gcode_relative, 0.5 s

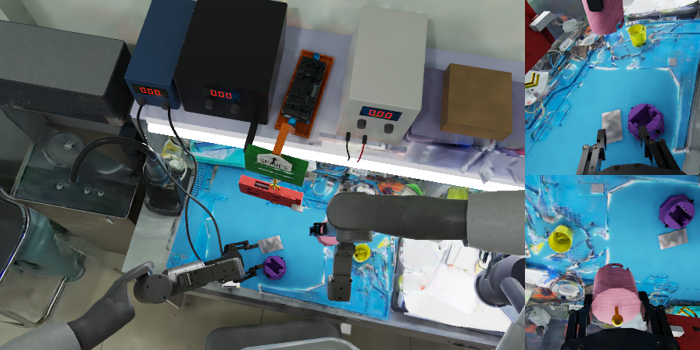R 353 -126 217, 15 -2 -99, 10 99 0, 55. L 335 41 120, 27 -84 -46, -95 -17 -25, 41. Camera 127 42 1163, 37 -3 -93, -8 -100 0

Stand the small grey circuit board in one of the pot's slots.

T1 G91 G1 X0.0 Y0.0 Z0.0 A0.0 B0.0 C0.0 S44.8
T2 G91 G1 X19.9 Y8.9 Z-34.2 A-5.2 B13.1 C-0.9 S43.4
